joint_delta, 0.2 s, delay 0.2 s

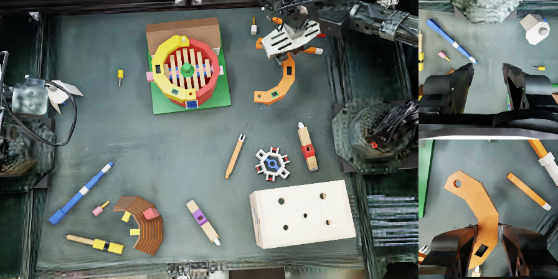R joints -44 -4 32 1 62 23, 201 -246 102, 0 -1 -100, 41 -91 0, 27. L joints 0 -40 26 1 103 -2, 5 331 277, 1 -3 -100, 100 1 1, 38. Camera -191 -26 901, 23 -2 -97, -5 -100 0

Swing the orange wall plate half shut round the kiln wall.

R538591321499580457473 L500500500500500500501
